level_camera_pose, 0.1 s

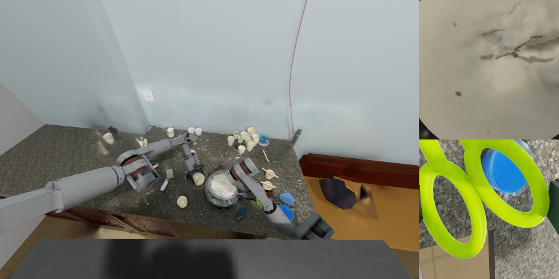R 255 678 259, 58 81 8, 81 -57 -15, 66. L -67 864 454, 28 90 -34, -68 -7 -73, 78. Base. Camera 876, 0 73 69, 100 0 0
R564670315558581508581443485066 L483716363528590466432493427078 B500500500

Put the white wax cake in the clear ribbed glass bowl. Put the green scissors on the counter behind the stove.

R564669315558581508581443485025 L483716363528590466432493427075
